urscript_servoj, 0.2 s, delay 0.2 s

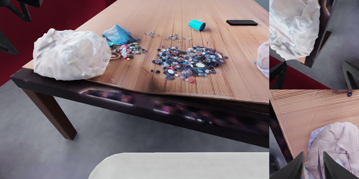R joints -115 71 -83 -91 13 38 -99, 409 -358 201, 1 0 -100, 90 -43 1, 30. L joints -104 109 -69 -132 14 16 -77, 350 311 199, 40 -1 -92, -92 1 -40, 89. Torso joints 200. Base. Camera 62 60 317, 70 0 -71, 0 -100 0
servoj([-2.0041, 1.2337, -1.4561, -1.5858, 0.2219, 0.6610, -1.7314]) # right
rq_move(170) # right
servoj([-1.8149, 1.8948, -1.2081, -2.3026, 0.2432, 0.2802, -1.3459]) # left
rq_move(2) # left
set_torso([0.200])
set_base([0.000, 0.000, 0.0000])

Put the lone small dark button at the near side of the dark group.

set_base([0.018, 0.008, 0.0000])
